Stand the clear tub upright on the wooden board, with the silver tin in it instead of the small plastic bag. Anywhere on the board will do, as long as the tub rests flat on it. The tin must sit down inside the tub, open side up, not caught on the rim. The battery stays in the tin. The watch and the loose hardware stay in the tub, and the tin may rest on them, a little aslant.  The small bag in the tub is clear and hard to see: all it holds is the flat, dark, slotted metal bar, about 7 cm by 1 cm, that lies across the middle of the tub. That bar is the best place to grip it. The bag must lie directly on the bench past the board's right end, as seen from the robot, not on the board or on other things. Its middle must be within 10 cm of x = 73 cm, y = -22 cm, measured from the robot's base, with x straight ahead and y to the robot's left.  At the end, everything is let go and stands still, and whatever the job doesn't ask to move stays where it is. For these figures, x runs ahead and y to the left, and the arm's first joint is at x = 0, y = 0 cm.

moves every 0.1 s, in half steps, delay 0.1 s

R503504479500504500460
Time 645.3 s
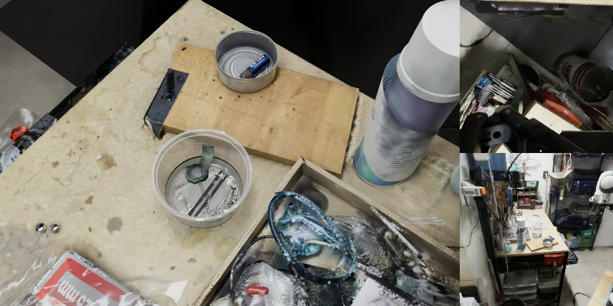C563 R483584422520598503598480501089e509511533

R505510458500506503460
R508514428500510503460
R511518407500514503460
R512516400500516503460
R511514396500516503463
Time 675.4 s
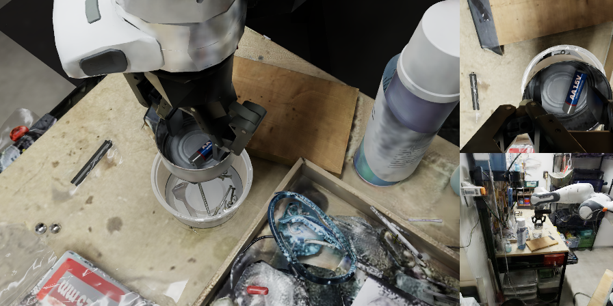C563 R495612308499600500586501449053e510538427

R507514481499500499536
R507518483500500497536
R506518486500500497536
R506512486500500497536
R506508489499500499536
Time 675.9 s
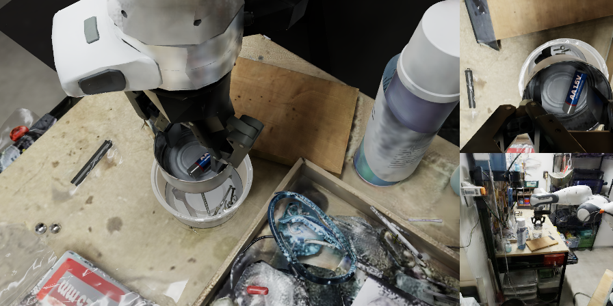C563 R494614306499600500586501449053e510541425

R508502490499500499536
R509502492499500499536
R509500492499500499536
R509502495500500497536
R507502496501500499536
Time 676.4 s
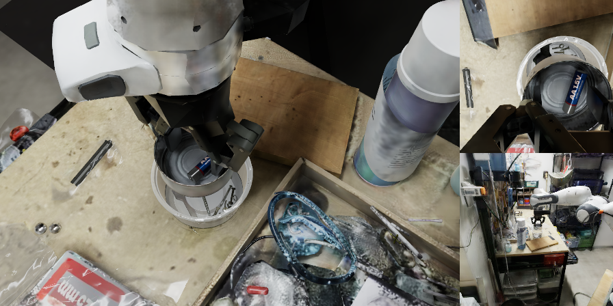C563 R495615305500600500586500449053e509542425

R503502497500500500536
R501502499500500500536
R500500500500500500536
R500500500500500500536
R499498501500500500536
R499500501500500500536
R499500501500500500536
R500506500500500500536
R499512499500500500536
R499514499500500500536
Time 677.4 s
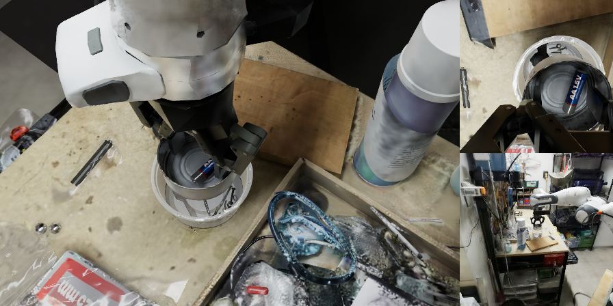C563 R495615305500600500586500449053e509543424

R500518497500500500536
R499520496500500500536
R499518496499500501536
R499520493497500500536
R499520493497500500536
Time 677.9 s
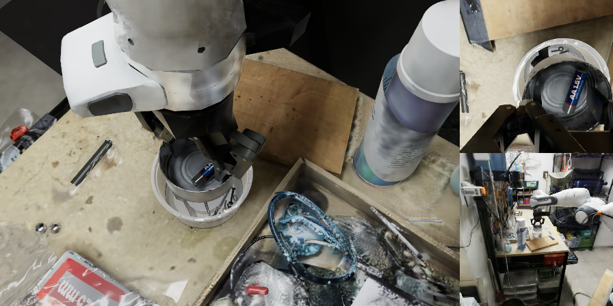C563 R495618305500600502586501449053e509544423

R499518493496500501536
R498520491496500501536
R499522493496500501536
R499522493496500501536
R500522494496500501536
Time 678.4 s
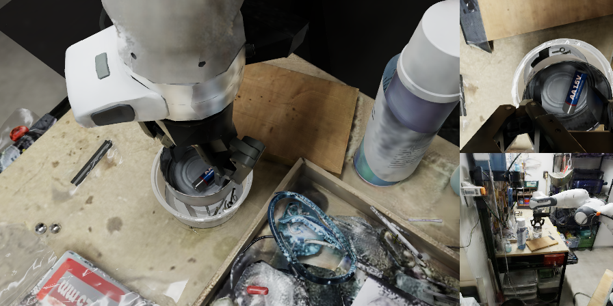C563 R495621305500600502586501449053e509546423

R500524494494500500536
R502522496494500500536
R500522497497500500536
R501522499497500500536
R500522497497500500536
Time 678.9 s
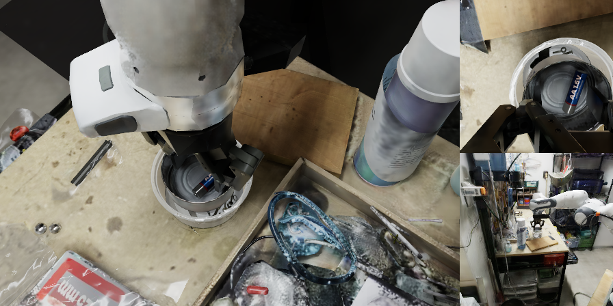C563 R495624305500600502586501449053e509546423

R500522497496500501536
R500524497496500501536
R500522497496500501536
R501522499496500501536
R503522497496500501536
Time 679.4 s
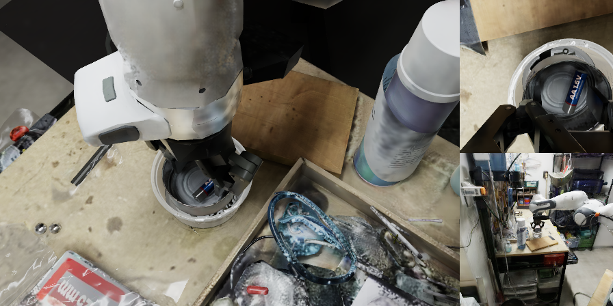C563 R495628305500600502586501449053e510547422

R503522497496500501536
R501522499496500501536
R501524499496500501536
R501522499496498501536
R501522499496498501536
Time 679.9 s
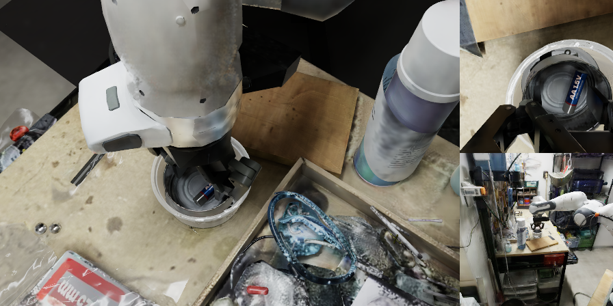C563 R495631305500600502586501449053e510548422

R503522497497498500536
R501522499497498500536
R503522497496500501536
R502524496496500501536
R501528499496500501536
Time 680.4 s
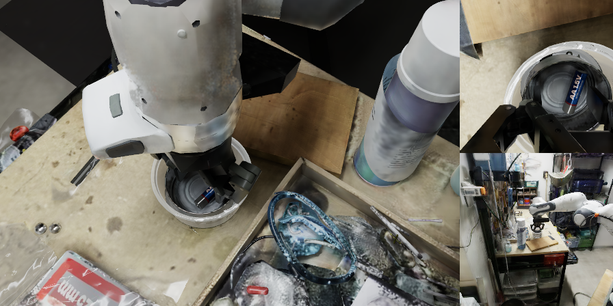C563 R495633305500600502586501449053e510548422

R500500500500500500536
R500500500500500500536
R500500500500500500536
R500500500500500500536
R500500500500500500485
R500500500500500500485
R500502500500500500485
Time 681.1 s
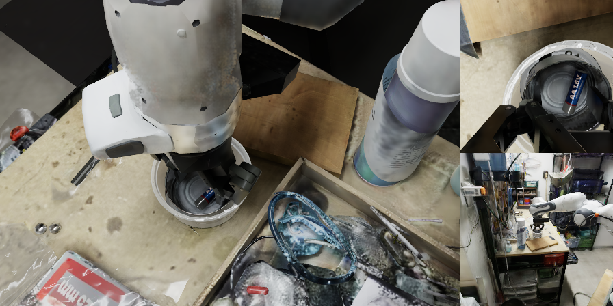C563 R495633304501600502586500449053e510548422

hold
hold
hold
R499500501500500500490
hold
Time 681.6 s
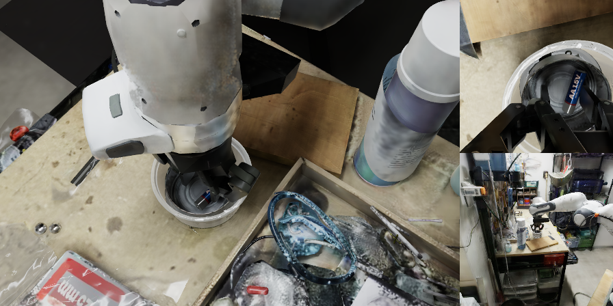C563 R495633304501600502586500449038e510548422

hold
R500500500
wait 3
R500478500
R500458500
R497426503496500496500
R493402507493500490500
R470408524491500484500
R450424543488498481500
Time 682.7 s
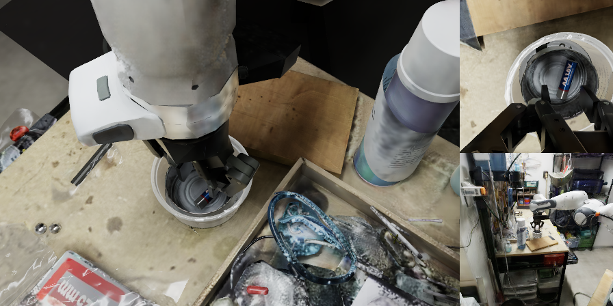C563 R495625303503600499586497449038e508546423

R440464556491498481500
R446494559490498482500
R462512553491498487500
R488526540492498491500
R505530530495500494500
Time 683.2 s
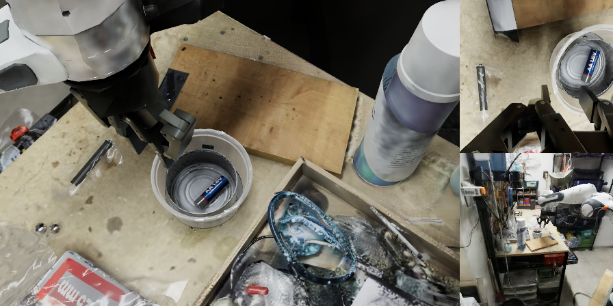C563 R482619309513599493585485450038e503537429

R513528521
R513524515
R509518513
R509514510
R508514509
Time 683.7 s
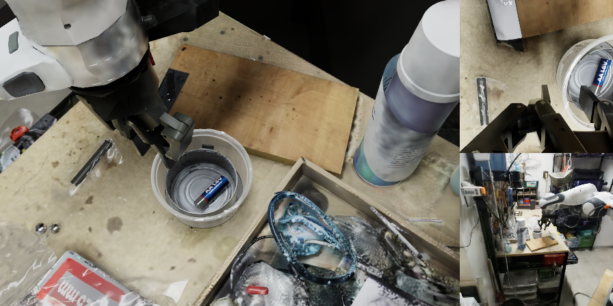C563 R483624311515599493585483449038e502535430

R508514506
R508512506
R507508505
R505504506
R504502504
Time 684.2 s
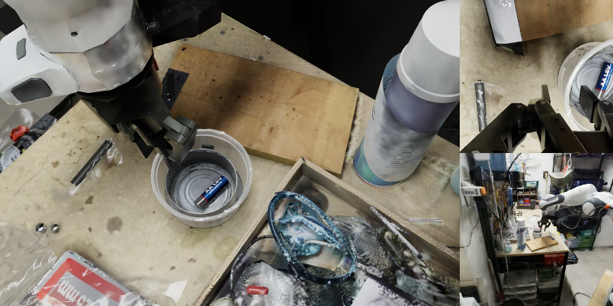C563 R483627311516599493585483449038e503535430

R504500504
R504500504
R505498506
R504496507
R504494507
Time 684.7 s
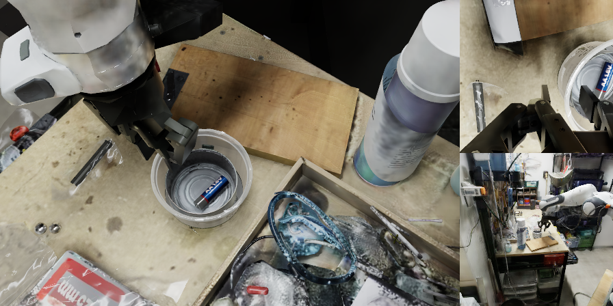C563 R484627311515598492585483450038e503535430

R501494504
hold
hold
hold
R500504497
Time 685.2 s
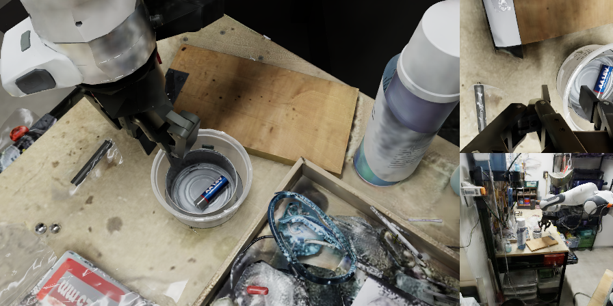C563 R484626312515598491585482450038e503533431

R500504497
R500502497
R499502496
R499502496
R499502496
R499502496
R497502497
R497502497
R497502497
R497502497
R497502497
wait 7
